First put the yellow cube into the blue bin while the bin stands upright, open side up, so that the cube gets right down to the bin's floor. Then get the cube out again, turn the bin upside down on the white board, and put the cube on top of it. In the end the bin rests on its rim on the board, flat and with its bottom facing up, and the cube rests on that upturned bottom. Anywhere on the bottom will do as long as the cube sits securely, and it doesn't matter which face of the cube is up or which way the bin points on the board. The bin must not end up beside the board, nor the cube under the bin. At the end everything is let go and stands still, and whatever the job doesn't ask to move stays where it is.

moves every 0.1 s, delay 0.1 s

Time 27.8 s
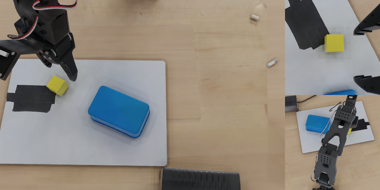C572 R465594292487598484414497550040

R491502499504502497500
R497500499
hold
hold
hold
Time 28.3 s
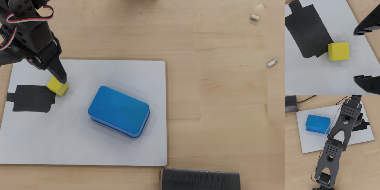C572 R462594291490599489415498552040

R499510500
R500518499501500499500
R501513500
R499510498
R499514498501499499500
R500514499
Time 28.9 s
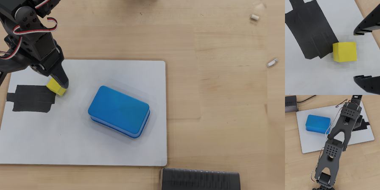C572 R462600291491599490415498552040

R500511499
R501508499
R500508499
R500508499
R500509499
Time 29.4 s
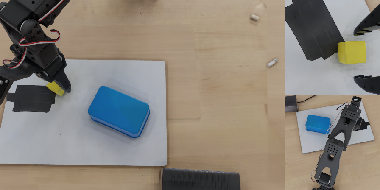C572 R461604291491599490414498552040

R500509499
R500506499
R500503500
R501501500
hold
